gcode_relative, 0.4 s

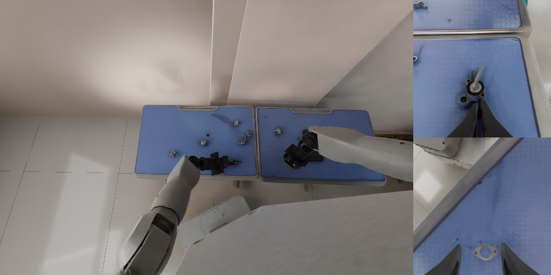R 196 -412 33, -23 27 -94, 95 29 -15, 40. L 324 -171 7, -30 -84 -45, -92 38 -9, 5. Base. Head -26 70. Camera 180 29 975, 31 -15 -94, -43 -90 0

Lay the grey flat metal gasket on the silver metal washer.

T1 G91 G1 X2.4 Y-5.6 Z-5.9 A0.7 B-1.8 C2.7 S40.6
T2 G91 G1 X0.0 Y0.0 Z0.0 A0.0 B0.0 C0.0 S2.9
